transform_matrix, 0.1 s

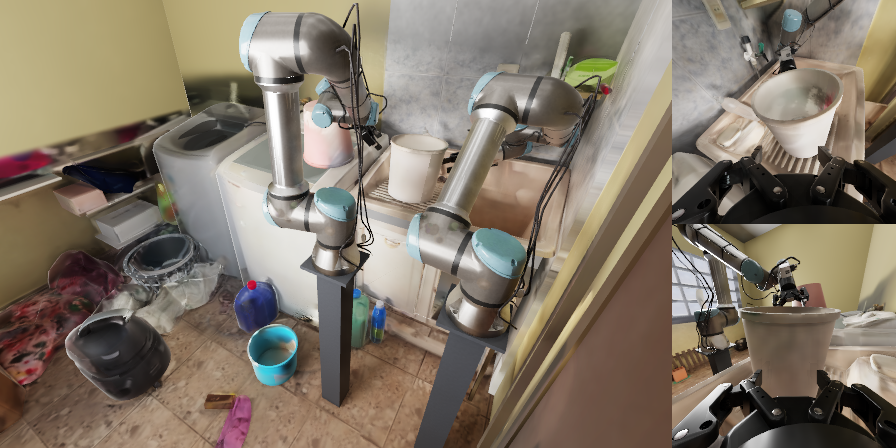R 589 51 920, -47 83 -29, 88 48 -4, 88. L 489 292 1004, 42 -56 -71, -89 -42 -19, 87. Camera -656 -177 1442, 71 42 -56, 51 -86 0
right matrix: -0.111 0.876 -0.469 0.589 0.273 0.481 0.833 0.051 0.956 -0.036 -0.292 0.920; gripper: 0.088
left matrix: 0.194 -0.887 0.418 0.489 -0.712 -0.420 -0.562 0.292 0.675 -0.189 -0.714 1.004; gripper: 0.087

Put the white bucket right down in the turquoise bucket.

right matrix: -0.111 0.876 -0.469 0.588 0.273 0.481 0.833 0.051 0.956 -0.035 -0.293 0.920
left matrix: 0.010 -0.957 0.290 0.485 -0.841 -0.164 -0.515 0.282 0.540 -0.239 -0.807 1.026; gripper: 0.048
